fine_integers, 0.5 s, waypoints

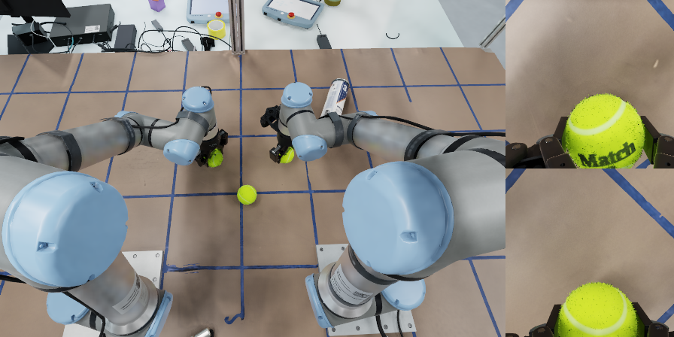R 433 -159 55, -1 0 -100, 67 -74 0, 64. L 429 92 50, 0 0 -100, 71 -71 0, 64. Camera -27 -24 888, 44 -2 -90, -4 -100 1
43305,-15908,5485,29312,11296,-110,6400,42929,9239,5038,28996,12049,-70,6352

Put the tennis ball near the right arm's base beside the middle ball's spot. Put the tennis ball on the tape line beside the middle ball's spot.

43008,-10448,4821,28956,12169,-101,2483,42929,9239,5038,28996,12044,-73,2402
